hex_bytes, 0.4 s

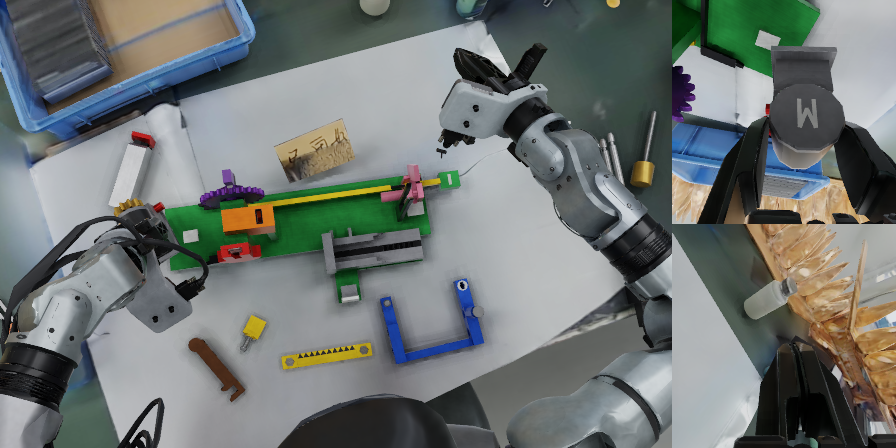R 144 654 308, -49 36 79, 34 -76 55, 0. L -229 720 112, -12 93 36, -85 9 -52, 40. Camera 824, 0 98 18, 100 0 0

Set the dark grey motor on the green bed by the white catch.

800800800800800800FFF87479E81C8937A49D7FFF
